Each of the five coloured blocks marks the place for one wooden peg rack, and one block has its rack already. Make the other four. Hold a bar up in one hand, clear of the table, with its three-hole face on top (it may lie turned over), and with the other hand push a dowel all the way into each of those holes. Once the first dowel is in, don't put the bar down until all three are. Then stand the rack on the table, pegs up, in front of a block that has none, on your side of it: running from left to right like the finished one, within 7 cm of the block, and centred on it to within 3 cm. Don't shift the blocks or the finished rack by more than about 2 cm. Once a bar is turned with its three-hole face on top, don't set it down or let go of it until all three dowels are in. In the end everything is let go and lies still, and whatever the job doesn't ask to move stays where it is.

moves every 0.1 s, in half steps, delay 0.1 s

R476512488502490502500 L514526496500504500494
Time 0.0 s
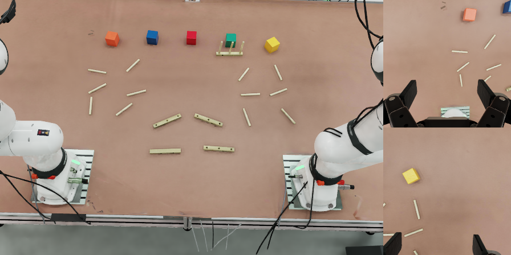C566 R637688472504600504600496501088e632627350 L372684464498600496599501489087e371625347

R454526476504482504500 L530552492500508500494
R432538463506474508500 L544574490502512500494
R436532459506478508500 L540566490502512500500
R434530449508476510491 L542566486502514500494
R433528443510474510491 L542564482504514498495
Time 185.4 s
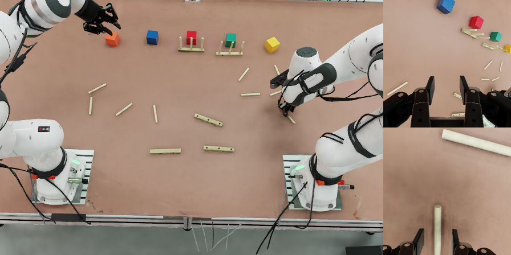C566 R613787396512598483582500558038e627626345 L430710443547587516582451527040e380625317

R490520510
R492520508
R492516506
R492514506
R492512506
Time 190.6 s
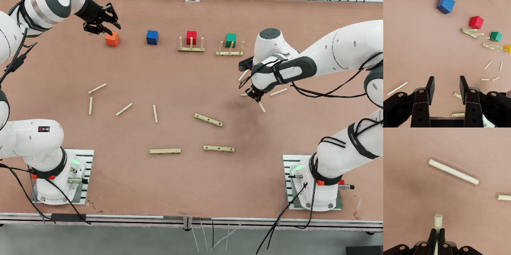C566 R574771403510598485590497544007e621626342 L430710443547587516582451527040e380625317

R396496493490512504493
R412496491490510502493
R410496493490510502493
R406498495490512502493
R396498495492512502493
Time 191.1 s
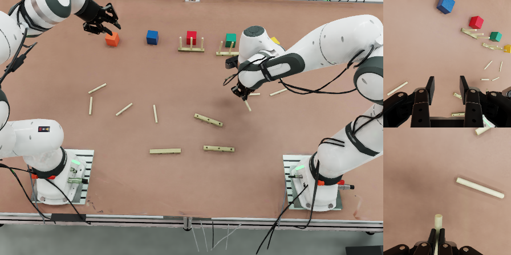C566 R561771404509598485592498539007e617628348 L430710443547587516582451527040e380625317

R414498493492510502493
R412498493492510502493
R410498495492510500493
R402498497492510500493
R416498495492508500493
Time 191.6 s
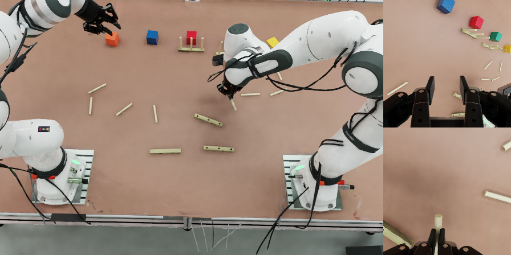C566 R544770406506598484595499532007e611631355 L430710443547587516582451527040e380625317

R414500497492508500493
R412500499494508498493
R404498501494508498493
R420498499494506498493
R418500499494506496493
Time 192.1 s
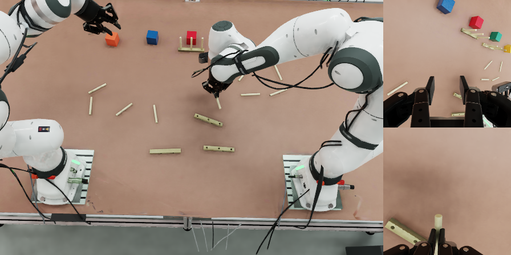C566 R528770407504598482597501526007e605636361 L430710443547587516582451527040e380625317

R414500501496506496493
R404500503496508496493
R420500499496506496493
R418502501496506496493
R416502503496506496493
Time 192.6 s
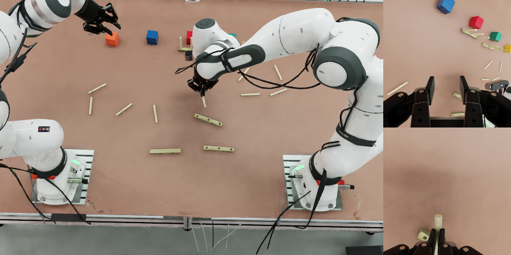C566 R513770408503598481598501520007e598642366 L430710443547587516582451527040e380625317

R406500505496508496493
R422500503496506496493
R418502503498506496493
R414504505498506496493
R406502505498506496493
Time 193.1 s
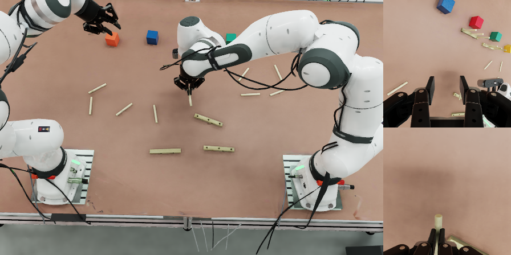C566 R499770410501598480599502514007e591649370 L430710443547587516582451527040e380625317

R422502503498504496493
R418510505498504496493
R416516505498506496493
R420516505498506496493
R428536503
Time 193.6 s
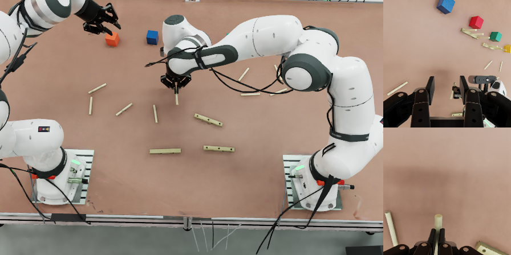C566 R484771411500598480600502508007e583658373 L430710443547587516582451527040e380625317

R440552501
R458548498
R474550496
R486546494
R490540494
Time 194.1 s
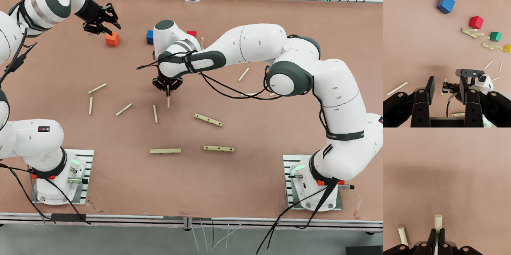C566 R476779413500598479600502506007e576669375 L430710443547587516582451527040e380625317

R492532494
R490528494
R488524492
R488522492
R488518492
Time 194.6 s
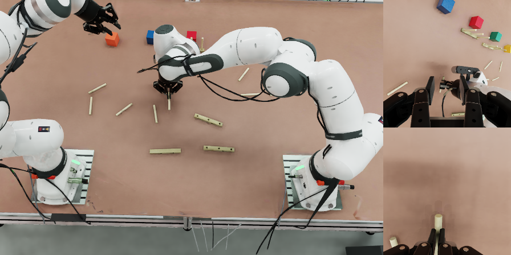C566 R477785413501598478600501506007e575672376 L430710443547587516582451527040e380625317

R488516494
R488514494
R488514494
R488514494
R488510494
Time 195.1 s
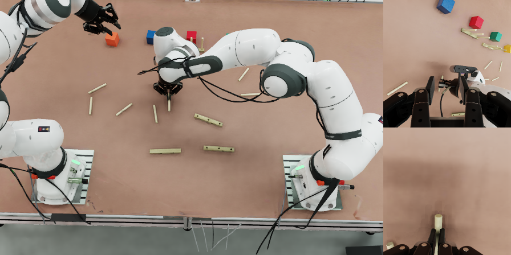C566 R477788413501598478600501505007e574674376 L430710443547587516582451527040e380625317

R488506494
R488504494
R490502494
R490502492
R492502494
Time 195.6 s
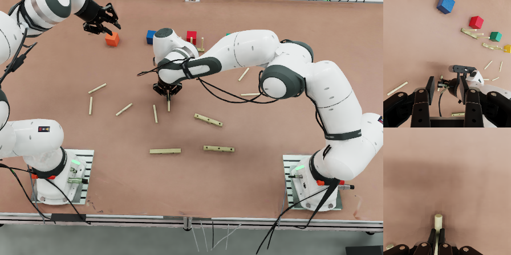C566 R476789412501598479600500506007e574675376 L430710443547587516582451527040e380625317

R494502496
R496502496
R496502496
R496502496
R494502494
R494502494
R494502494
R494502494
R494502494
R496502494
R496500496
hold
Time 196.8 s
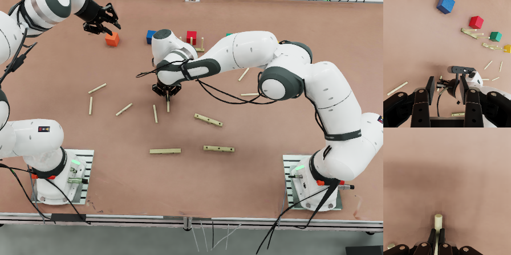C566 R475789412501598480600500507007e573675375 L430710443547587516582451527040e380625317

hold
hold
hold
hold
hold
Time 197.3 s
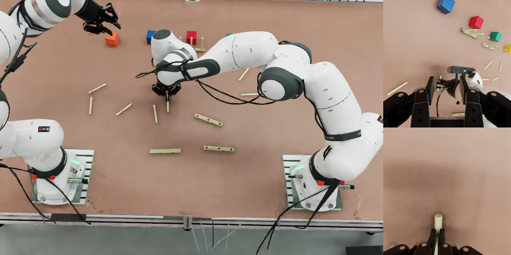C566 R475789412501598480600500507007e573675375 L430710443547587516582451527040e380625317

hold
R502498498498502500521
R502498498498502500521
R502496496498502500521
R500496496498502500510
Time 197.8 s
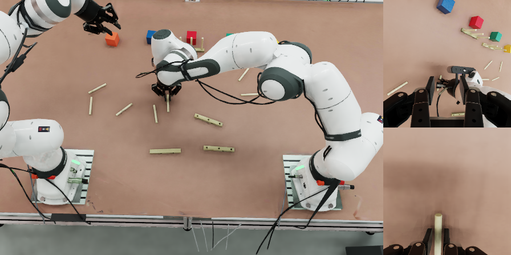C566 R475789412501598480600500507023e573675375 L430710443547587516582451527040e380625317

R500494496
R500494496
R500466502
R500440508
R508414514
R518398516
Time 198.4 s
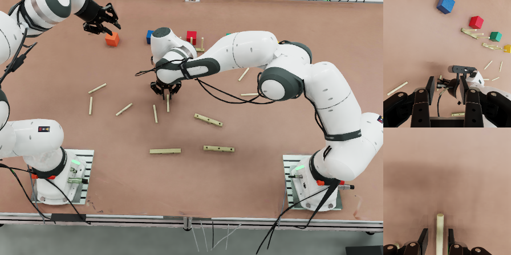C566 R475787413501598481600500507028e573675375 L430710443547587516582451527040e380625317

R550396522
R578400529
R598416529
R610430523
R612440513
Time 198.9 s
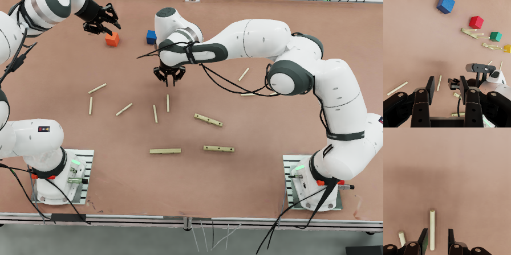C566 R481770422500598481600501507028e578666375 L430710443547587516582451527040e380625317

R590458497
R586458495496500498505
R588456495496500498505
R594450503496500498505
R582458499
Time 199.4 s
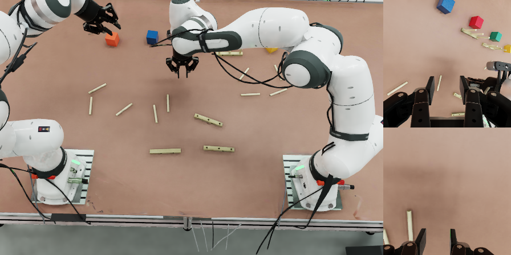C566 R494762427501598481600500507033e586657375 L430710443547587516582451527040e380625317

R586456501
R588454501
R596450503
R580460497
R584456499
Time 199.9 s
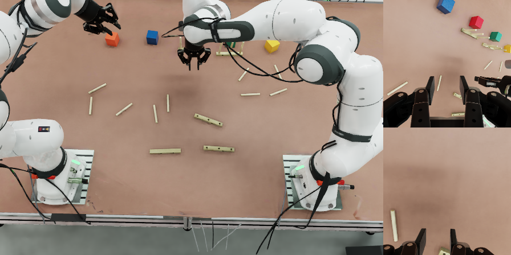C566 R506755433501598480600500507033e593650374 L430710443547587516582451527040e380625317

R586456499
R590454501
R578460497
R572464495498502500506
R562468491498502500506
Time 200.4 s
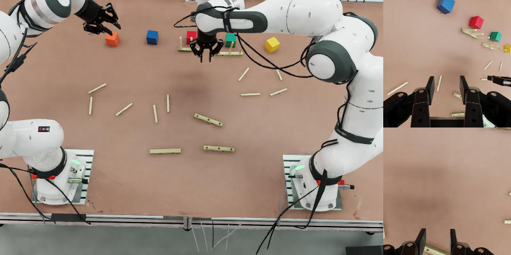C566 R518747438502598480600500507034e599645372 L430710443547587516582451527040e380625317

R558474487498502500506
R552476487
R548480484
R542482482
R538484482
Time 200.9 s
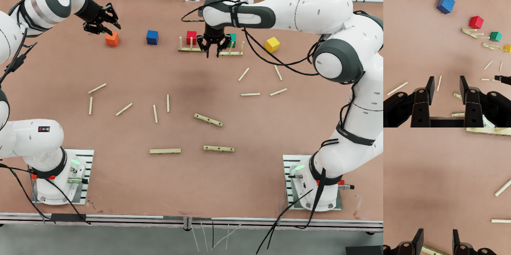C566 R524743440502598481600500507040e603642370 L430710443547587516582451527040e380625317

R536486482
R536486482
R536486482
R532488480
R528490478
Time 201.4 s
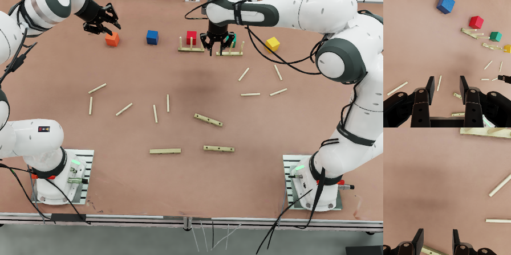C566 R527742442502598481600500507040e604641369 L430710443547587516582451527040e380625317

R522492476
R520494474
R518496476
R516498480
R516500482
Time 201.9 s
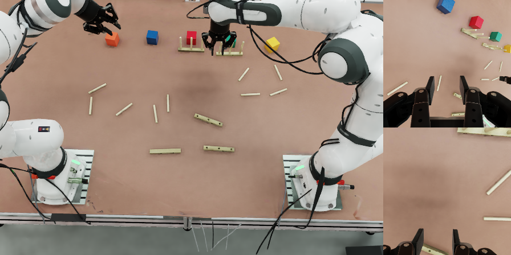C566 R529740441501598480600500507040e605640368 L430710443547587516582451527040e380625317

R514502484
R514502484
R514502484
R512502484
R512500484
R512500486
R510500488
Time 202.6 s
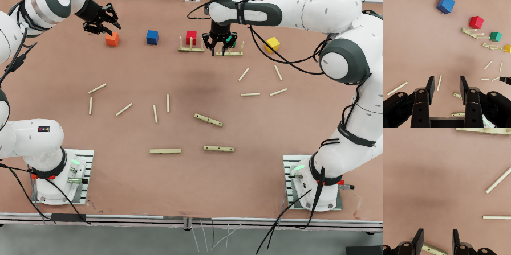C566 R530741440502598480600500507040e605639368 L430710443547587516582451527040e380625317

R508500490
R506500490
R506500490
R506500490
R506500490
R506500490
R506500490
R506500492
R504500496
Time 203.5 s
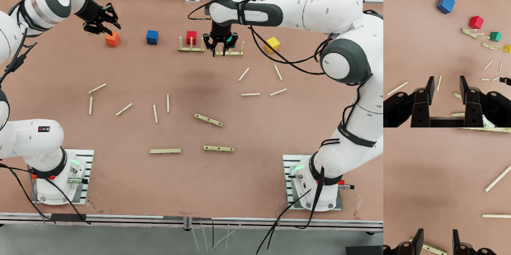C566 R530741439502598479600500507040e606639367 L430710443547587516582451527040e380625317

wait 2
R496502502
R496502502
R496502502
R496502502
R496502502
R496502502
R496502502
R494502500e500502502
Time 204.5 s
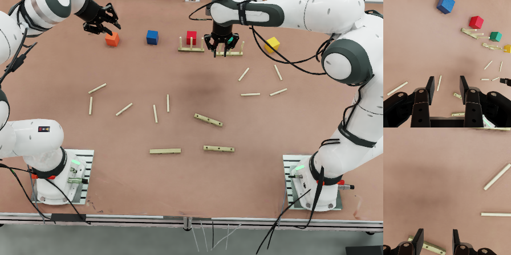C566 R531740438502598479600500506040e606638367 L430710443547587516582451527040e380625317

R488502494500496504500e498500500
R478504486498492508500e496500498
R466506476496488510500e494500496
R456506466494484514500e490500494
R442506455494480518500e486500490
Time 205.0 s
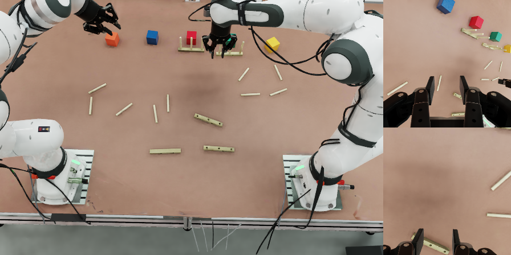C566 R528741436498597478599504510040e606638366 L430710443547587516582451527040e380625317

R433508447494476522500e484500488
R425510439494472524500e482498484
R423510433496470526500e480498482
R419508429496468530500e478498478
R415508423498466532500e478496476
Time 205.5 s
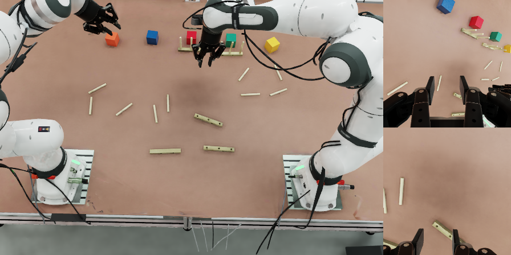C566 R514742425486595471594522526040e604638365 L430710443547587516582451527040e380625317

R413506419498464536500e478496474
R413504415500464538500e478496472
R413502413502464540500e478494468
R415500411504466540500e478494466
R417500411506466542500e478494464
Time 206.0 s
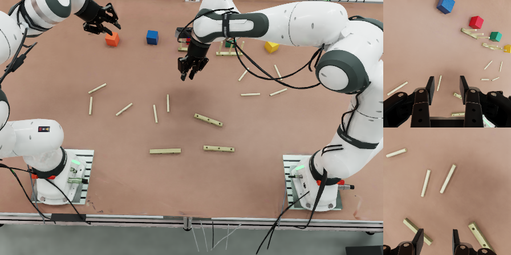C566 R495743409469588463577546545040e600638361 L430710443547587516582451527040e380625317

R421500411510468542500e480494464
R425502413512470542500e480494462
R431504415514472542500e482492460
R439504417518474540500e482492458
R445506421520476538500e484492458
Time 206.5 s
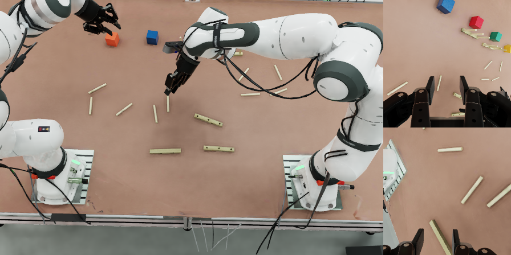C566 R479744393451577460550563560040e596638355 L430710443547587516582451527040e380625317

R453508424524478536500e486492458
R461510426526480536500e488492456
R469514430528482532500e488492456
R479518434530482528500e490492456
R489522438532484526500e492492456
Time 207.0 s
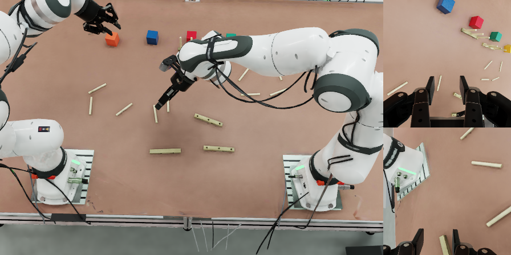C566 R470747379437569464526562574040e593637349 L430710443547587516582451527040e380625317

R495524442532486522500e492492456
R505528444534488518500e494492456
R513530446534488514500e496492458
R519530446534488512500e498492458
R525530448534488508500e500492460
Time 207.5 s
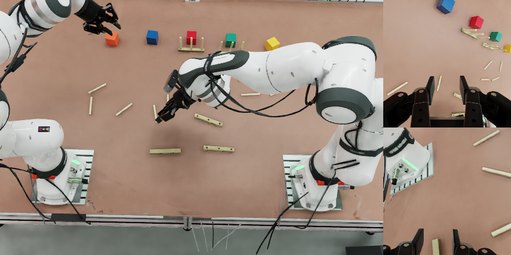C566 R470755370430567474513548587040e591636342 L430710443547587516582451527040e380625317

R530530452534488506500e502492460
R536530454534488502500e504492462
R540530454532488500500e504492462
R542528456530486498500e506492464
R544526456528486498500e506492466
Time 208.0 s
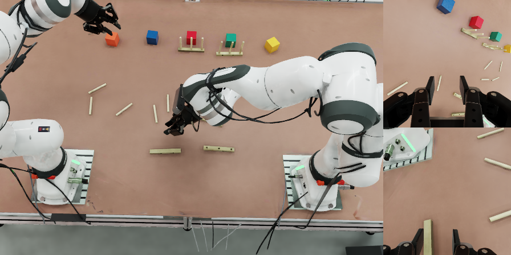C566 R479764362431571486508528596040e590635335 L430710443547587516582451527040e380625317

R544524458526486496500e508494468
R544522460526488496500e508494472
R542518464524488494500e508494474
R538514466520488494500e510494476
R534508468518488496500e510494478
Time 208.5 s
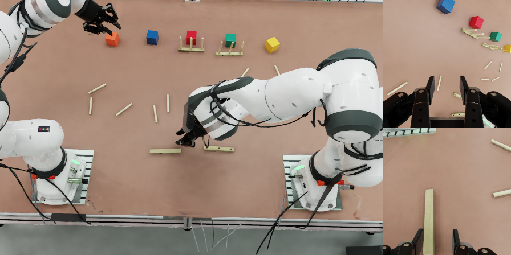C566 R490773356436577494504511599040e590635331 L430710443547587516582451527040e380625317

R528504472516488496500e510494480
R522500476514488498500e510494482
R514496480510490500500e510494484
R506490482508492502500e510494488
R496486488506494502500e510494490
